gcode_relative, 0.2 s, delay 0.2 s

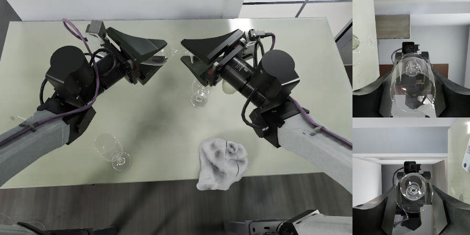R 394 -55 267, 75 67 0, -1 0 -100, 51. L 395 8 267, 65 -76 1, -1 0 100, 52. Camera 58 -5 718, 37 -3 -93, -4 -100 2

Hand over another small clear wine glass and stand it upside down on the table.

T1 G91 G1 X0.1 Y0.1 Z-0.5 A0.0 B0.0 C0.0 S10.1
T2 G91 G1 X0.0 Y0.0 Z-0.4 A0.0 B0.0 C0.0 S86.7
